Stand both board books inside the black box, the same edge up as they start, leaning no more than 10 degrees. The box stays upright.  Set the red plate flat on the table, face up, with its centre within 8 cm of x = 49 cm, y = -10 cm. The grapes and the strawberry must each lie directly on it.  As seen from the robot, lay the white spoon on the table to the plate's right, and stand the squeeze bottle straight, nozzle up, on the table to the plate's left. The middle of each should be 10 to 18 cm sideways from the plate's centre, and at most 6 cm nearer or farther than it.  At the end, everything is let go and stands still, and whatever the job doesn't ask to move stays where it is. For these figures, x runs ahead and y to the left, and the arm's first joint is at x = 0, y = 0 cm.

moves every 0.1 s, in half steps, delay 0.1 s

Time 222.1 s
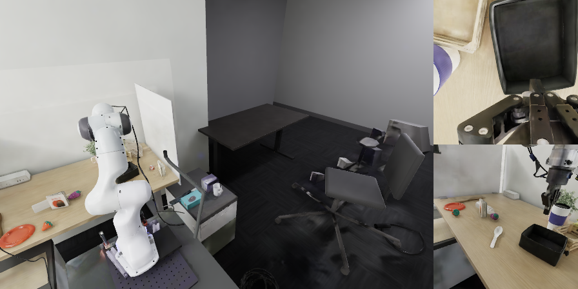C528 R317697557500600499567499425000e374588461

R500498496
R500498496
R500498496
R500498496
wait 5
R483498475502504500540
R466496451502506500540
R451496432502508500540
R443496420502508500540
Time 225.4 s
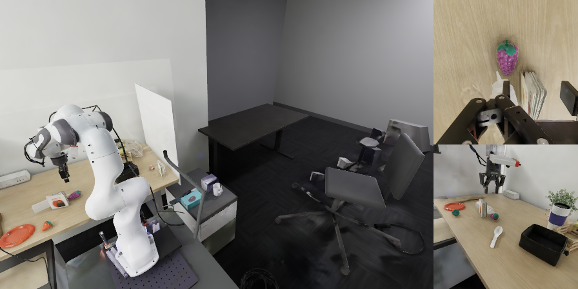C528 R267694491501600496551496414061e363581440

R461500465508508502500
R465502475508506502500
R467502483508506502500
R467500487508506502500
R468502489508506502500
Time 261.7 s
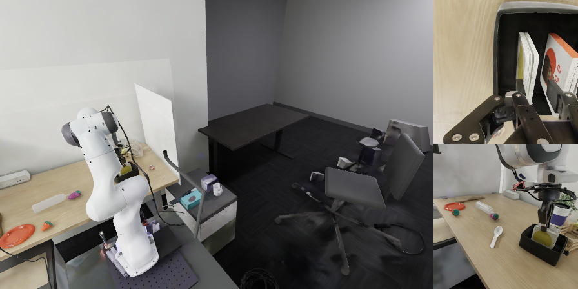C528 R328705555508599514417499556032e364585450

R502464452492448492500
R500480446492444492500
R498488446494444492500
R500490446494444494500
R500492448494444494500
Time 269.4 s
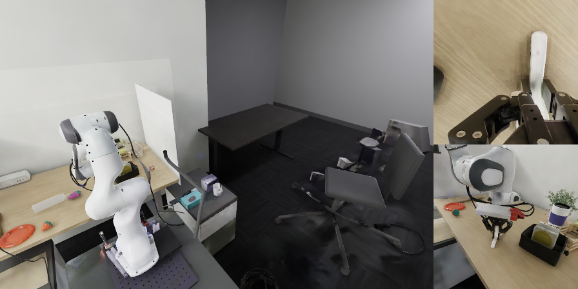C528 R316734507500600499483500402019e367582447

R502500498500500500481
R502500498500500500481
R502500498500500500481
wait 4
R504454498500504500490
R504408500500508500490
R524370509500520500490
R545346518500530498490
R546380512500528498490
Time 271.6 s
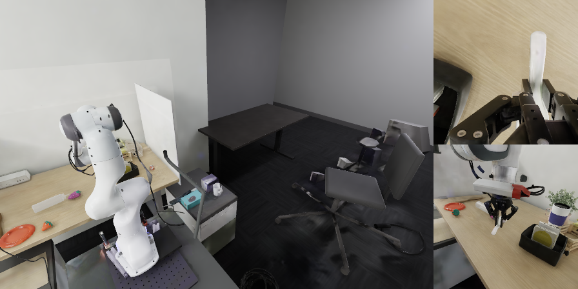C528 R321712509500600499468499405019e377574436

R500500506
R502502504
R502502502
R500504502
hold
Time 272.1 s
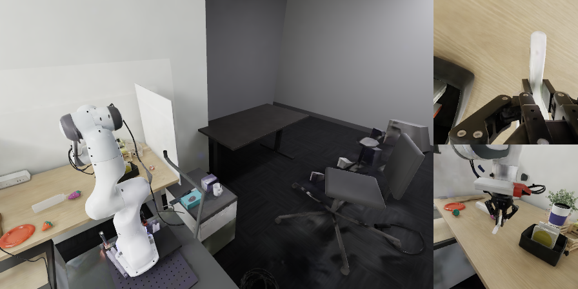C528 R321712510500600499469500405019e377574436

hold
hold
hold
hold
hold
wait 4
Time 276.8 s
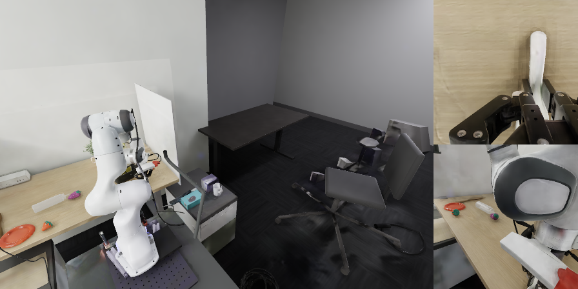C528 R371733537502600499423501436019e380584458

R500502504
hold
hold
hold
R500500496
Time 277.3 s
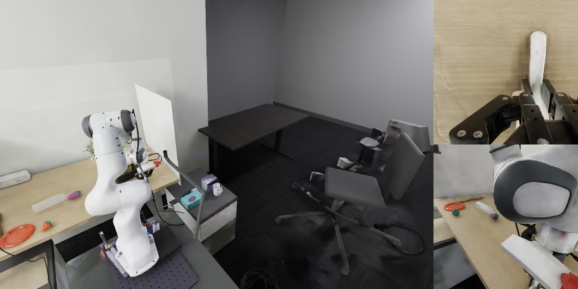C528 R372733538500600500424500436019e381584458

R500500496
R500500496
R502500496
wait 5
R500498500500502500517
R500498500500502500517
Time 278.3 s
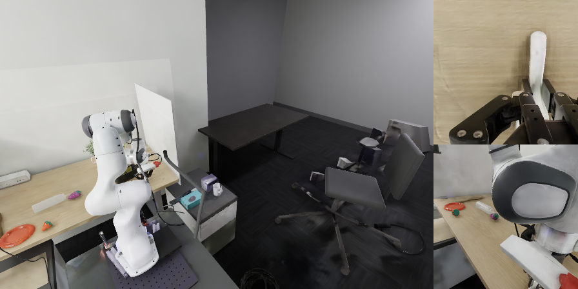C528 R372734538500600500424500436019e381584458

R500498500500500500517
R500498500500500498509
hold
hold
hold
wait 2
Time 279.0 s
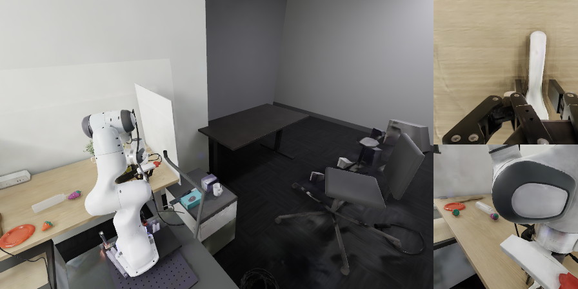C528 R371734538500600500424500435035e381584458

hold
hold
R494454494
R488410488
R463408469496498502500
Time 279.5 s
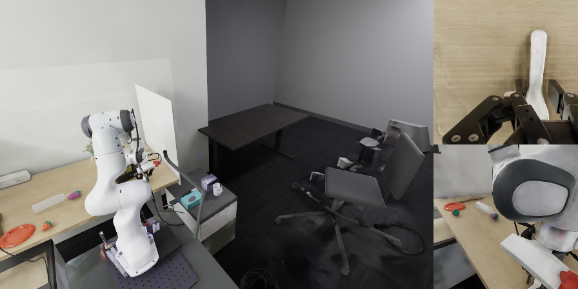C528 R371730539501600501424502435035e381583456

R444422446494498504500
R431446431494496504500
R448472438494498502500
R446484438494496500500
R442490438494496500500
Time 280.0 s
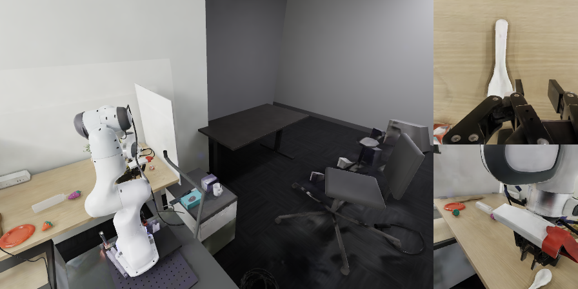C528 R359720530499600500425499434035e382576446

R433488434494496502500
R446488444494498502500
R444488444494496502500
R442488442494496502500
R432488437494496500500
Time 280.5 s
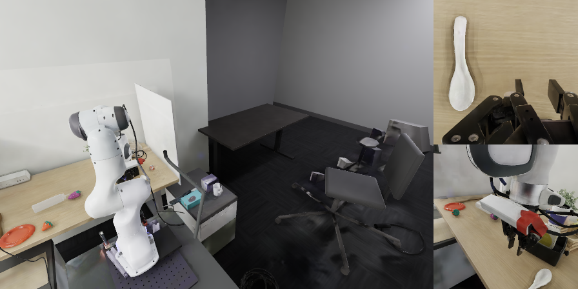C528 R348719522498600499427498432035e381575442

R444490446494498500500
R442490444494498500500
R442490444494496500500
R436488438494496502500
R448490448
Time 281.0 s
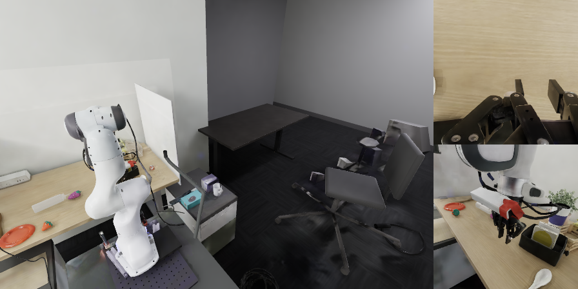C528 R335718513497600497429496430035e379574438

R446490446
R442490444494498502500
R432490439494496502500
R444490448494498502500
R440490444494498502500
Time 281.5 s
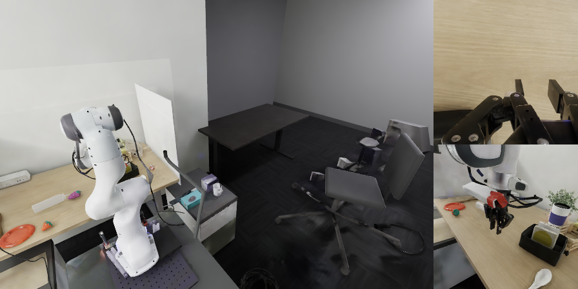C528 R324717504496600497431495428035e378573435

R438490442492498502500
R430490437492498502500
R442490446492500502500
R438490446492500502500
R434490446492498502500
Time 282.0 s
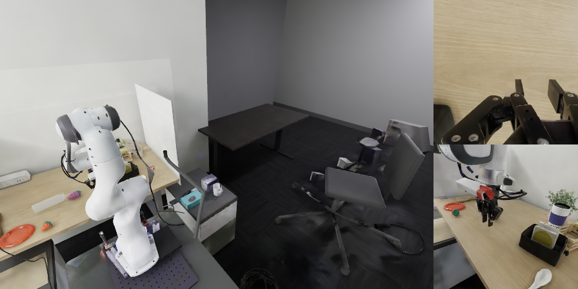C528 R312716494495600496433494426035e376573433

R424488443492498502500
R436490452492498500500
R432492451492500500500
R428494451492500500500
R420494445492498502500
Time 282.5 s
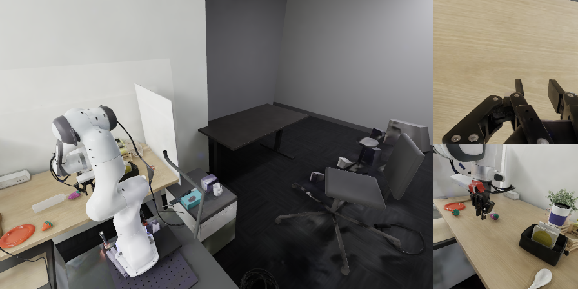C528 R300714484494600495435492425035e373573431

R432498455492498500500
R430502453490498500500
R426502451490498500500
R418502447490498500500
R430504455490500500500
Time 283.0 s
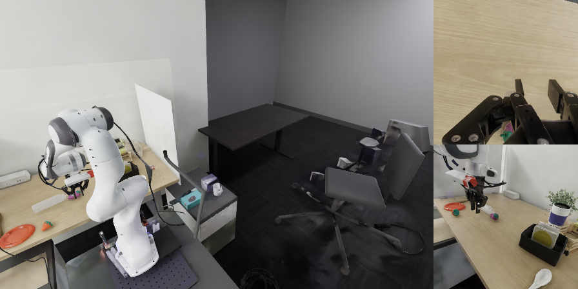C528 R288712475493600494437491423035e370574429

R426504453490500500500
R424504451490500500500
R416502443490498500500
R428504453490498498500
R426504451490498498500
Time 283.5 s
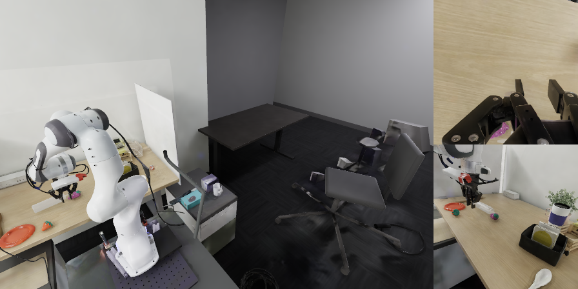C528 R276711466491599492439489422035e366576429

R424504451490498498500
R416504445490498500500
R430504455492498498500
R428506453492498498500
R424504451492498498500
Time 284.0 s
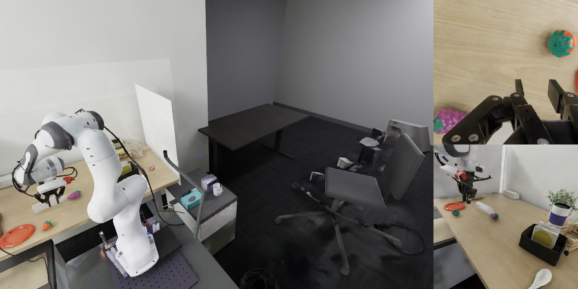C528 R266711459490599491441487421035e361578429

R420504447492498498500
R430506455492498498500
R436508460492498496500
R445508468494498496500
R451508472494498496500
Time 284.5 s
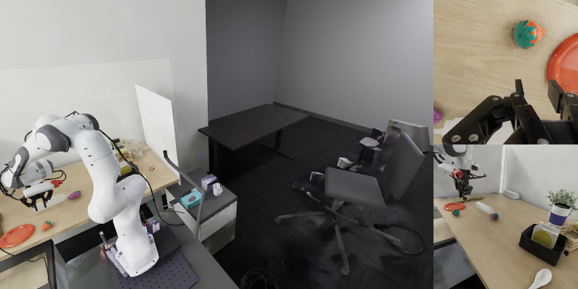C528 R254710450489599489442484420035e356580429

R455508476494498496500
R463508477494498496500
R467508481496498496500
R471508485496498496500
R473508485496498496500
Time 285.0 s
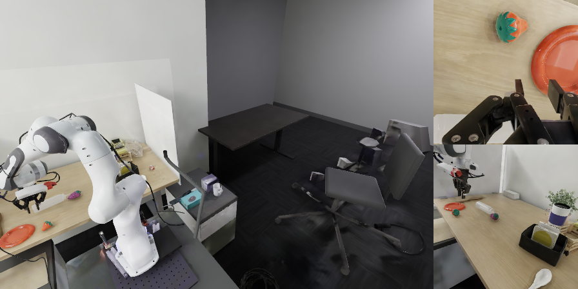C528 R248710446488599488443483420035e353582429

R475506485496498496500
R475506485496498496500
R479508487496500494500
R486508491496500494500
R488510494496500494500
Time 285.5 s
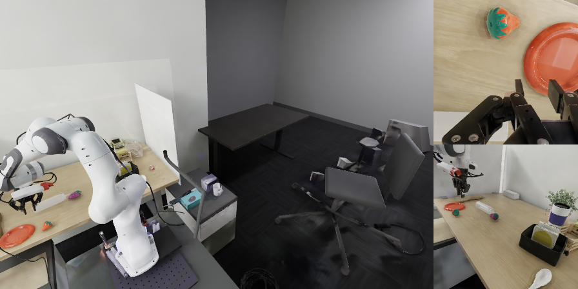C528 R246709445489599487443483419035e352583428

R492508496496500496500
R492508496
R492508496
R492508498
R494506498
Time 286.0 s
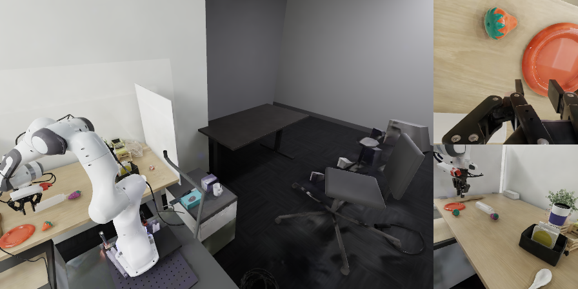C528 R245710444490599486443483419035e351584429

R496504500
hold
hold
R502498502
R504498500
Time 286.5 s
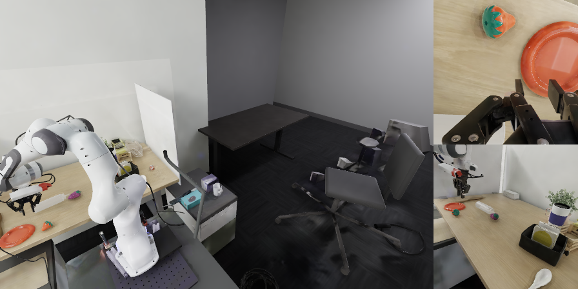C528 R244711444490598485443482420035e350585430

R504498500
R504498498
R504498500
R504498500
R504498500
R500528496500500500530
R496556492500500500530
R490582490500500500527
R486580491502500502518
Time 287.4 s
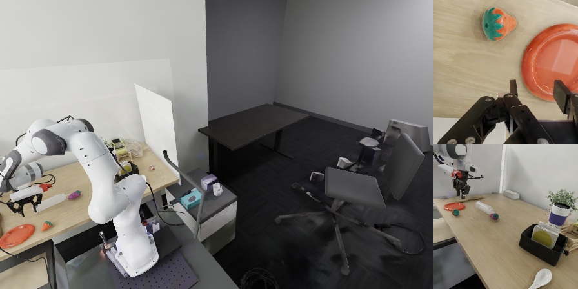C528 R245716443492598485443483420060e348587431

R480578491502500504509
R478566493
R476556495
R474548497
R476540499
